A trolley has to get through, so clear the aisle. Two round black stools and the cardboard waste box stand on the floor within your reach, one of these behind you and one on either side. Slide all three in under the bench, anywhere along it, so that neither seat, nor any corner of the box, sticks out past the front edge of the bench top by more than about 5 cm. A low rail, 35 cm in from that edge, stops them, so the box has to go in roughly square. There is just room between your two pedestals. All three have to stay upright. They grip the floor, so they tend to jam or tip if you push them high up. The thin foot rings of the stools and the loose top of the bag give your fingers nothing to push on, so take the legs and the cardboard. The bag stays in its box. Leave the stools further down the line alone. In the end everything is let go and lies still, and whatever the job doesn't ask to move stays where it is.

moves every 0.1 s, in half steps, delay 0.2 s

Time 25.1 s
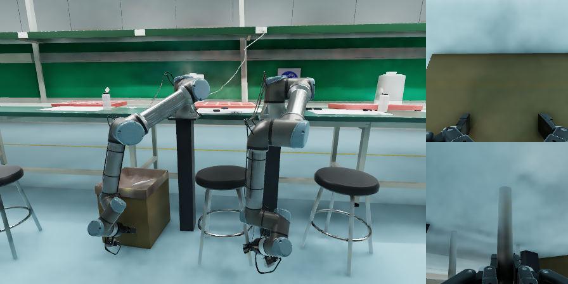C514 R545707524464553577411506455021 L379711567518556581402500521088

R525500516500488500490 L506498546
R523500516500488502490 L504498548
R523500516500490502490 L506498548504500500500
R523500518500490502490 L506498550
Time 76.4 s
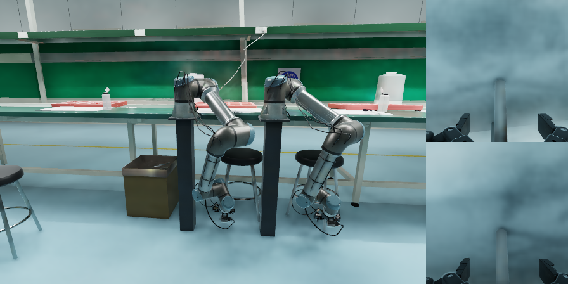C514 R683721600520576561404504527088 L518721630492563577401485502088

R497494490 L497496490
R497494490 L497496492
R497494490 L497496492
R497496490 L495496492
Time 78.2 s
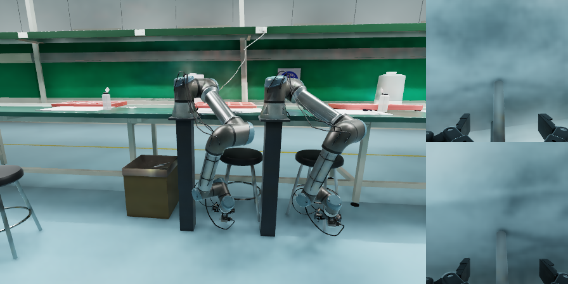C514 R682719596520576561404504527088 L518719626492563577401485502088

hold
hold
hold
hold
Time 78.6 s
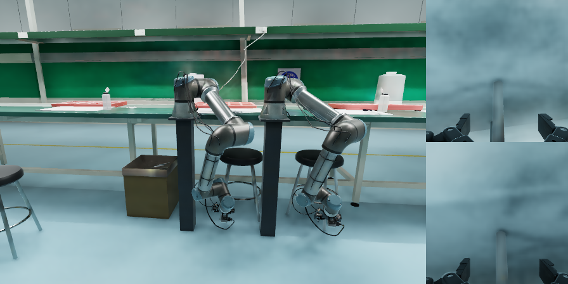C514 R682719596520577561404504527088 L517719626492563577401485501088

hold
hold
hold
hold
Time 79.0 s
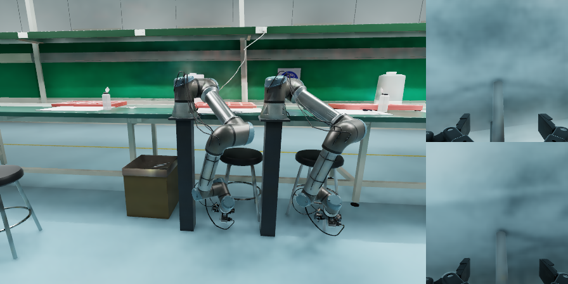C514 R682719596520577561404504527088 L517719626492563577401485501088

hold
hold
hold
hold
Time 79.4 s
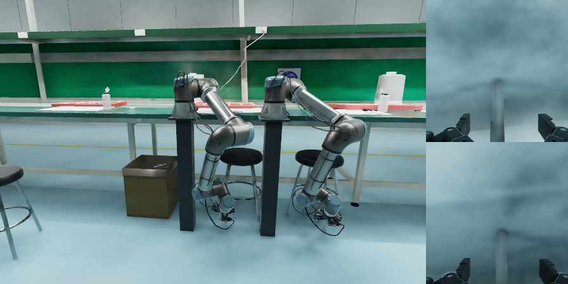C514 R682719596520577561404504527088 L517719626492563577401485502088

done
